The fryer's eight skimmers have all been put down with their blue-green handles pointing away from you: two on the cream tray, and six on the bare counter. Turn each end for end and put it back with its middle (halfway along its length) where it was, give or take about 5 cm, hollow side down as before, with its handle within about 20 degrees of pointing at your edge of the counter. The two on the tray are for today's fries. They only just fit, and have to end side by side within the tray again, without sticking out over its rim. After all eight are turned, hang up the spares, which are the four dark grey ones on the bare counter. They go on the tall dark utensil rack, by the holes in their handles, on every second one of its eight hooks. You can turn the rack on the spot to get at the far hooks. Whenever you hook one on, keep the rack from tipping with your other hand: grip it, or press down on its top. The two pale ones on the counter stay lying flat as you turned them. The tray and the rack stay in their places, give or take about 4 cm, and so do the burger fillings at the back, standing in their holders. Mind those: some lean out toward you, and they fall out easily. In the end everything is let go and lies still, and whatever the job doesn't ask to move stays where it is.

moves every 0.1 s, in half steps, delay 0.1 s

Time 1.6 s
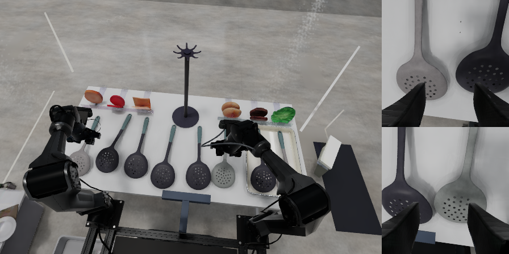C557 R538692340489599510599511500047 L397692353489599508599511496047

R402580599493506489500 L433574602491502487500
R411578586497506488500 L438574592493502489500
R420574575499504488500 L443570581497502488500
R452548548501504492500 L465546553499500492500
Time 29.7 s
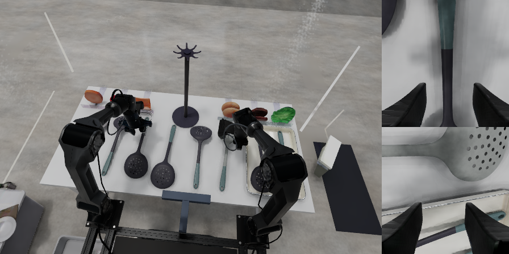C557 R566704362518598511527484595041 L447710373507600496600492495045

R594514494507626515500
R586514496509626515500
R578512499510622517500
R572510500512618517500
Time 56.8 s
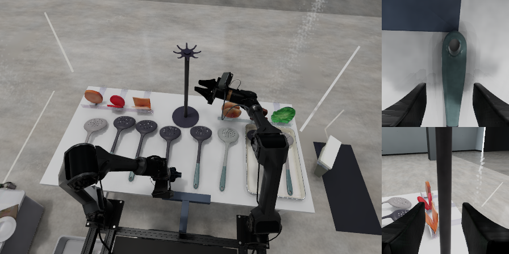C557 R513661406407502537537499593035 L481722324501598521400500506045

L496522504498500502490
L496514504500498502460
L494510503500498502463
L494510503498498504478
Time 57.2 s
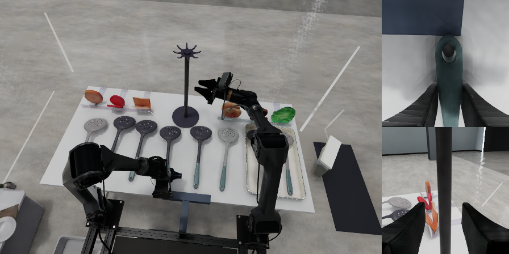C557 R513661406407502537537499593035 L481725325502598521400500506022

L494508503498498504478
L494508503498498504478
L494508503
L496508500
L498504500
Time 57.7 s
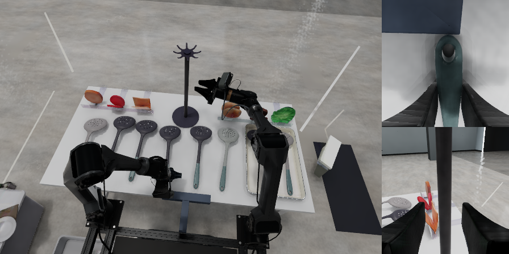C557 R513661406407502537537499593035 L481725325501598521400500506022

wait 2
R479498510 L507472507502496498490
R456498520 L513442515503492494490
R442498525 L536418547508480481490
R434500524 L557402575513470467490
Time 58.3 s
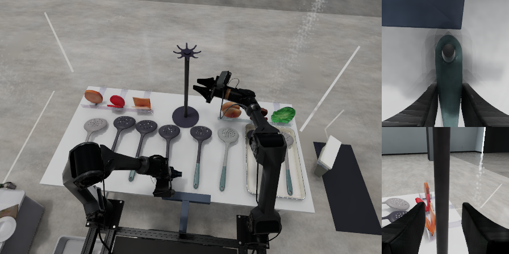C557 R510661408407501537537497593035 L481722327501598521400500503022

R442502521 L573406602518462454490
R452502520498502502500 L578414616518456448490
R471502515498502500490 L585416617515452438490
R485504509498502500490 L593414618514450431490
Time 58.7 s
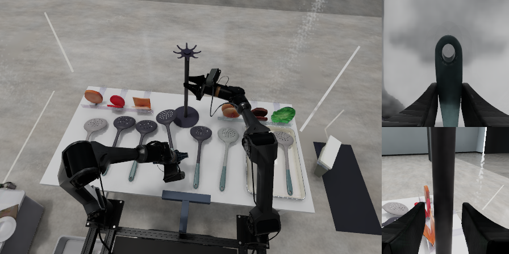C557 R501661411407501536536498593033 L491711342515594530404521483022

R494500505498502500468 L597404596505452423490
R498500504498502500473 L597394574497452420490
R498500502500502500481 L591378550489454417490
R498500502502502498481 L584366537484454415490
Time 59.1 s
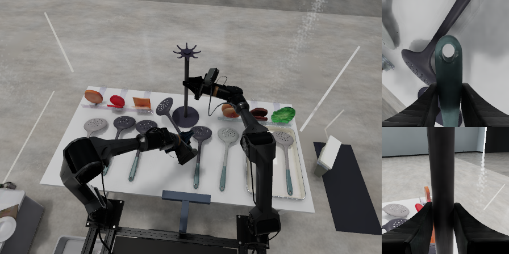C557 R500661412407501536536500593019 L505699357539583540426554459022

R498500502502502498481 L559354535479452416490
L538340539476448414490
L505330552475444416490
L479328560473442418490
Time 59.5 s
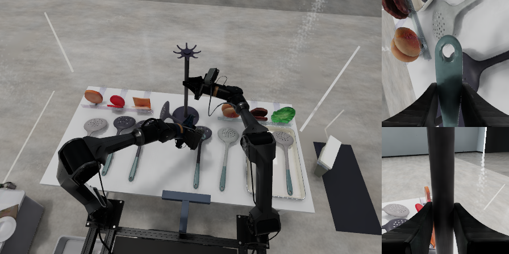C557 R500661412407501536536500593019 L513683363558569543468568435022

L454334568471442420490
L436338570471442422490
L421344565469444422490
L413350560469446424490
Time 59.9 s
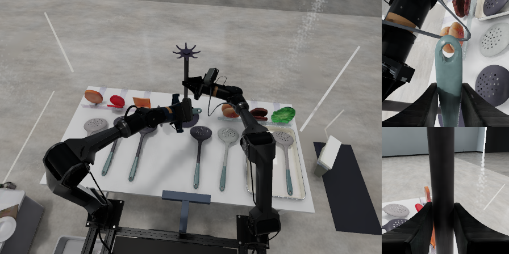C557 R499661412407501536536500593019 L506662375565553554519558421022

L406354554467450423490
L402358553467452423490
L423370555474460428490
L447380557478466436490
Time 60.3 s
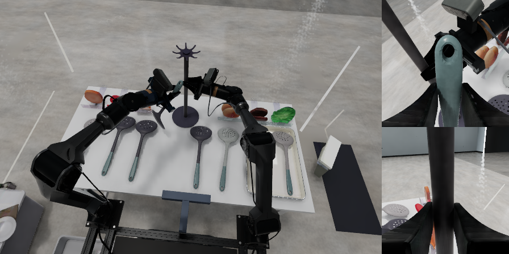C557 R499661412407501536536500593019 L491645386564540566561526425022

L485408554488480455490
L517438551493490470490
L521466530497496484490
L513476511499498490490
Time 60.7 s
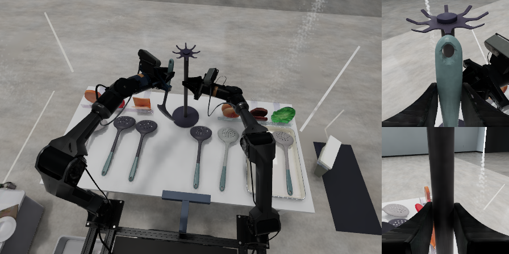C557 R499661412407501536536500593019 L487634397563531571574505433022

L508474495503500494490
L505470490506502495490
L505468490506502495490
L505468490506502495490
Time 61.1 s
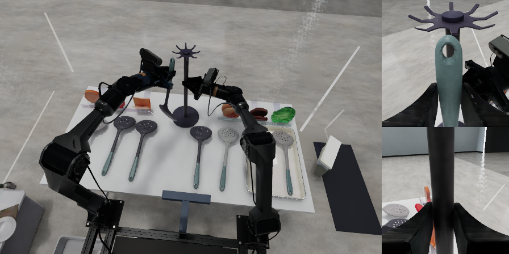C557 R499661412407501536536500593019 L488635399562532571575503434022

L505472490506502495490
L503480492
L501484494
L498488496
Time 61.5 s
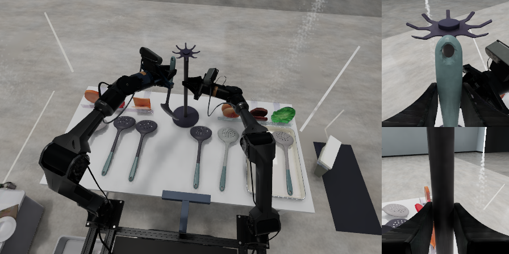C557 R499661412407501536536500593019 L489633398563530571574502433022

L498492498
L498496498
hold
hold
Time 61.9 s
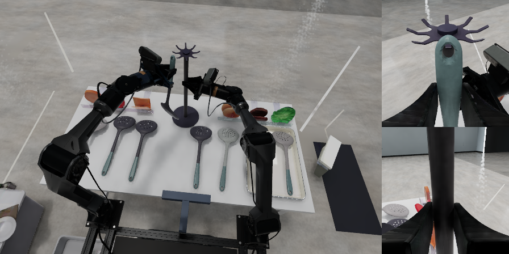C557 R499661412407501536536499593019 L489631397564529571574503433022

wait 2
L502502504
L505504508
L507506511
L509508513
L509512513
L507514511
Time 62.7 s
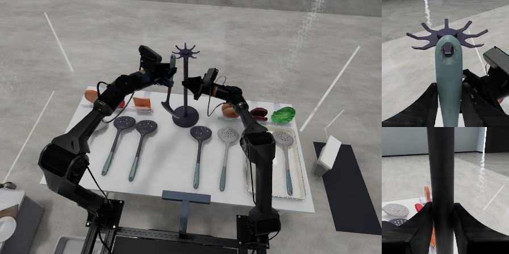C557 R499661412407501536536499593019 L489630398564528572574503433022

L505512510
L505508508
L505508508
L505510508
L503508508
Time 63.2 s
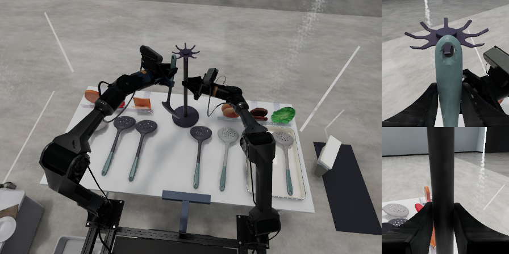C557 R499661412407501536536499593019 L490631398564528571574503433022

L500506504
hold
hold
hold
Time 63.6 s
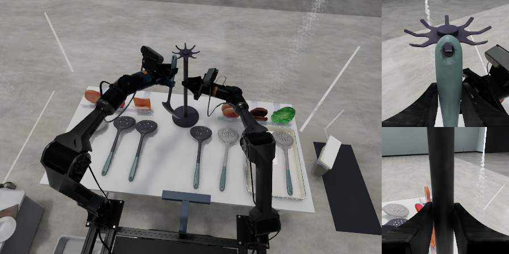C557 R499661412407501536536499593019 L490632399564529572574503433022

L502502502
L504506504
L507508507
L509508509
L511508511
L511508511
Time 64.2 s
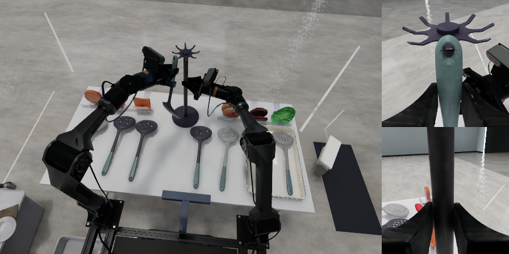C557 R499661412407501536536499593019 L491633400563529572574503433022

L513510513
L513510515
L511506511
L507502505
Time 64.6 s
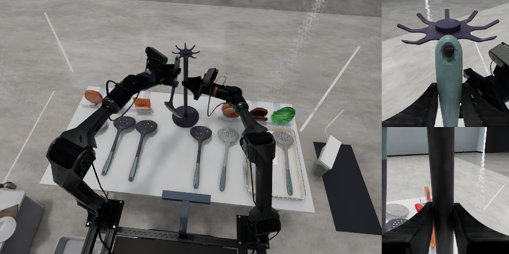C557 R499661412407501536536499593019 L493635402563529572574503433022

hold
hold
hold
hold
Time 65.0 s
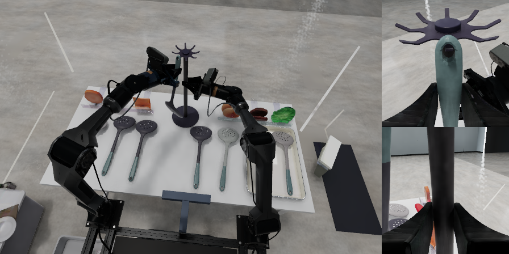C557 R499661412407501536536499593019 L493636403563529572574503433022

hold
hold
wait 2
L500500500500500500516
L500500500500500500516
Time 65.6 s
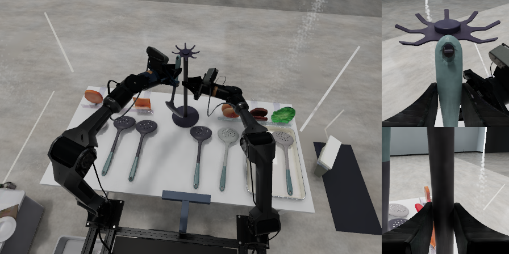C557 R499661412407501536536499593019 L494635403564529572574503433023

L500500500500500500514
hold
hold
hold
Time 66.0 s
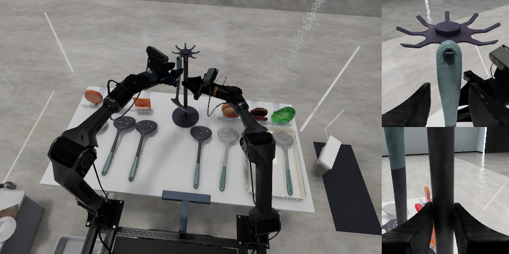C557 R499661412407501536536499593019 L493635403564528572574503433037

hold
L473482472504500500500
L449462446510498497500
L429416426522496494500
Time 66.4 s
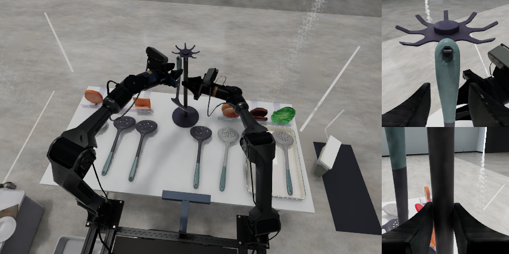C557 R499661412407501536536499593019 L493634401564528572574503433037

L421376421533492491500
L423352420543490490500
L427346422547488490500
R500500502500510502490 L431350418550488494500
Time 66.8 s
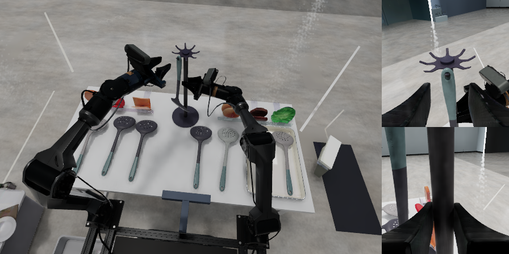C557 R499661412407501536536499593019 L483617389564514576575510435037

R500500502500520502490 L432354416550488498500
R503502506498536502490 L440386407556486519500
R505500508498548502490 L445414398560486539500
R505500512498556504490 L474512430546490568500
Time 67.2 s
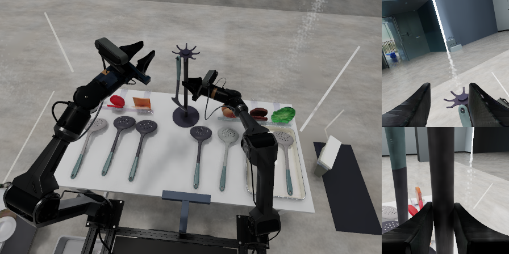C557 R499661412412501547547498588019 L472591374559488580579531447037

R505500510498558504490 L503602466528496588500
R505498510498556504490 L526670496508502596505
R505500508498552504490 L533698505496508597505
R507500505498546504490 L524696496494512591500
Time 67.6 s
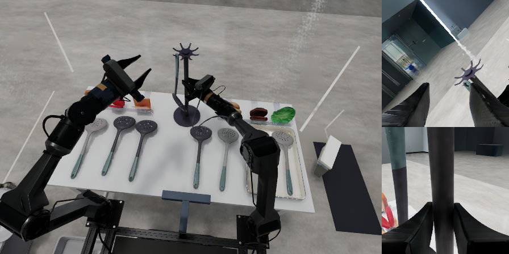C557 R500661413432501573573498568019 L472604368560501580556571457040

R506498503498542504490 L515692489494516587500
R504498504498540504490 L504692482492520587500
R504500502498538504490 L498692474492524587500
R504498502500538504490 L487692465490528587500
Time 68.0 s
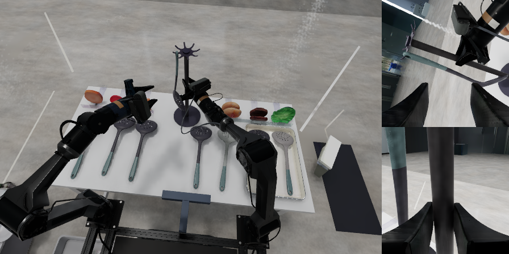C557 R501661414451501587587498549019 L474634365559533574513586451041

R506500501500538504490 L480694460488530587500
R508498501500542504490 L470692450488536589505
R510498503500546504490 L461690445488538589505
R513498507500552504490 L446684436488546591500
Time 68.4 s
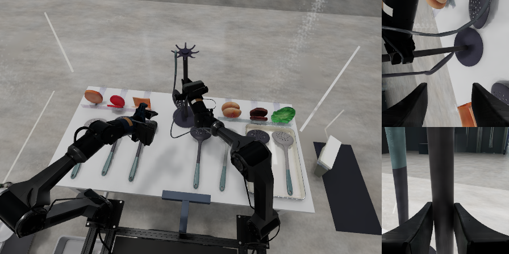C557 R500661413469502595595498531019 L472663358549562561465578449044

R517498507503558506490 L438678431486548592500
R521498506503560506490 L423668426486556594500
R524498504503560506490 L413660421486560596500
R526498504502554504490 L403642424486564596500
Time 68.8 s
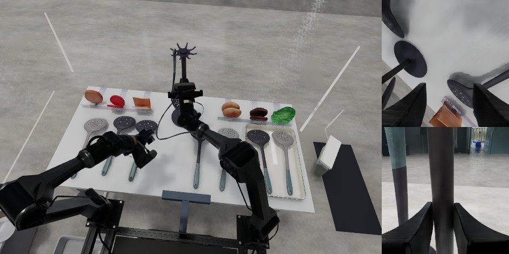C557 R499661414495502600600498505019 L463690347528584546420547462045

R526498502502548504490 L397626427486566594500
R522498500502532504520 L400598439487562583500
R520498498502520504520 L407580448488558573500
R518498498502512504516 L435548468492538549500
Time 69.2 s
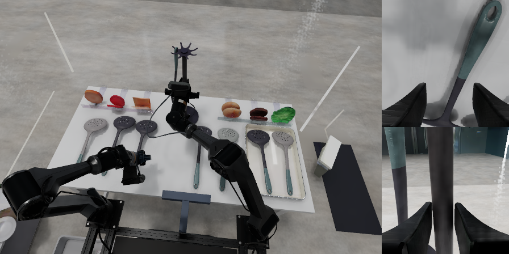C557 R501661414515501599599498485028 L450708336502594535400504494045

R510500499503508506500 L458526482494520529500
R508502499503506506500 L475512490497506514500
R506502499503506506500 L479508492497502512500
R504504500503504506500 L479508492497502510500
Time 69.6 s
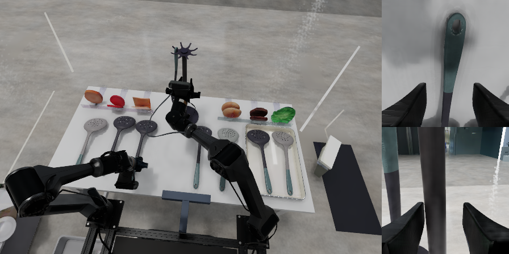C557 R502660414518501598598497482037 L445712334494594534400492506045

R502504500 L479508494497502510500
L483508493497500508500
L490504497
L494502499
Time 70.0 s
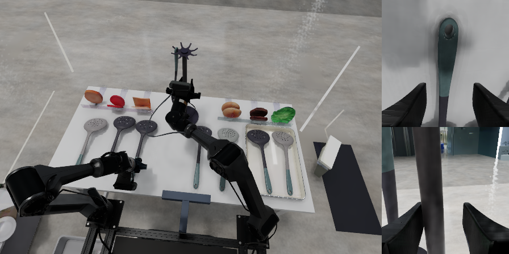C557 R503661414519501598598499481037 L444713333491594533401488507045

hold
hold
hold
R491500465 L501522506498502498500
R482502427 L503542514498504498500
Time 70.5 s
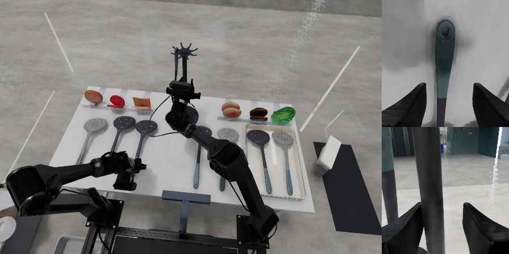C557 R503661414520501598598500480037 L443713333490594532401487507045

R486476409516494503500 L505554514495506494500
R490444409535488507500 L511554515495508490500
R502408456555474513500 L511546511495506490500
R512388497568464514500 L511538507495506490500
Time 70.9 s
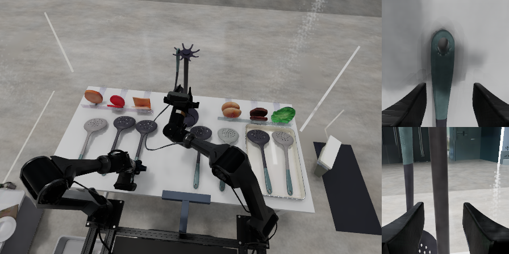C557 R501659401516492598599503484037 L442721334490595528401487510045

R512392523565454512500 L510524505497504492491
R513402529561448509500 L508512503499502494491
R504420522551440504500 L508504503502502496460
R497436514542434498500 L504502502502500498463
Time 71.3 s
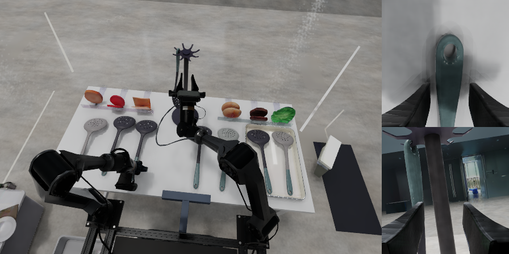C557 R503644405495460591599512511037 L443725334494596527401490512030

R493458507531430491500 L504502502502500498477
R492476501523428486500 L504502500500500498478
R493500495510430479500 L504502500500500496478
R497516492502430474500 L504502500500500498478
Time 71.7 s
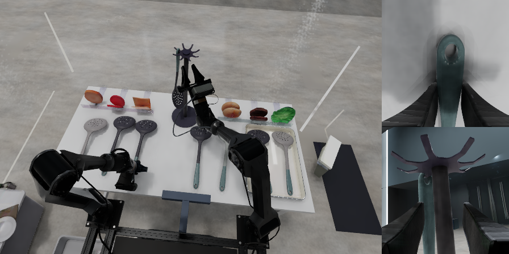C557 R503636408463445575588505548037 L443725335493596527401490512022

R503534490493434466500
R511544489487438463500
R523562488478444456500
R533576489472450452500
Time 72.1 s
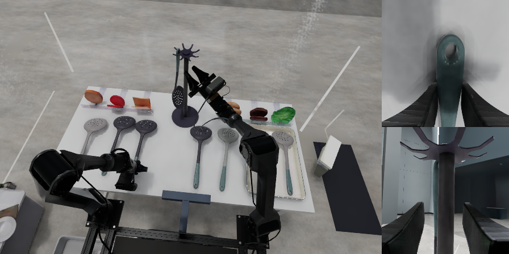C557 R505641407430457557565495576037 L443725335493596527401490512022

R541590492465458447500
R548596498461466445500
R523582508468474457500
R497566516475478468500
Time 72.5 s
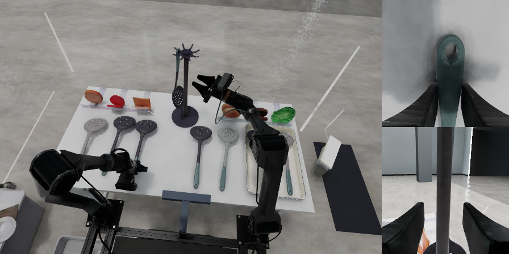C557 R512655406411488543544495590037 L443725335493596527401490512022

R489538513484488483500
R490518505491494493500
R494504501
R496498500
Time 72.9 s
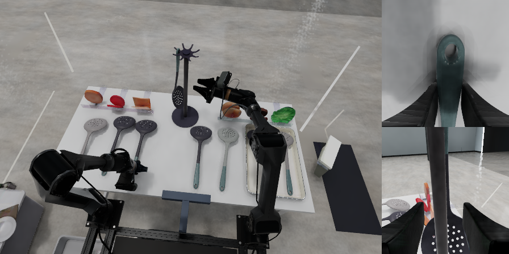C557 R512662408407501537537500593037 L443725335493596527401490512022

R496498500
R496498498
hold
hold
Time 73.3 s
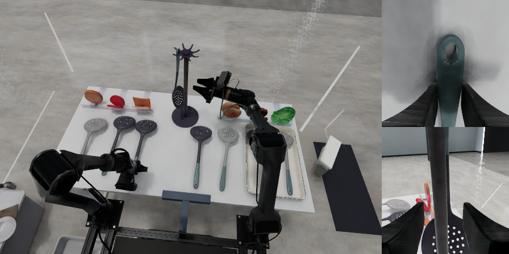C557 R511661408407501537537500593037 L443725335493596527401490512022

hold
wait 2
R480500506 L504478498504496500490
R459500510 L504454496508492503490
R447498515 L506434481512470497490
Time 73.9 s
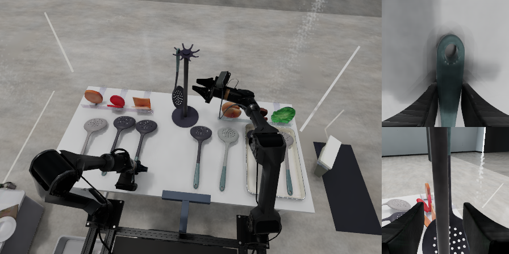C557 R510661408407501536536499593037 L443725334494596528401490512022

R443500519 L506420471513446491490
R454500522 L521430482516426475490
R464500521 L534444497519416464490
R479502516500502500488 L558442525522418450490
